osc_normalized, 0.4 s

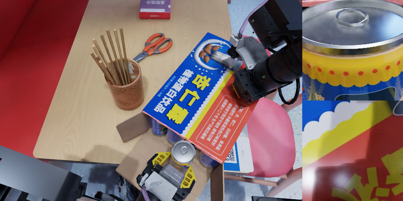R 255 -167 152, 30 16 -94, 48 -88 0, 0. L 85 -22 86, 85 -52 -11, -52 -85 -1, 50. Camera -39 6 581, 50 8 -86, 8 -100 -5

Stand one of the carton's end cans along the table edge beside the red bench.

[0.000, 0.000, 0.000, 0.000, 0.000, 0.000, 1.00, -0.021, 0.114, 0.360, -0.011, 0.000, -0.021, 0.28]
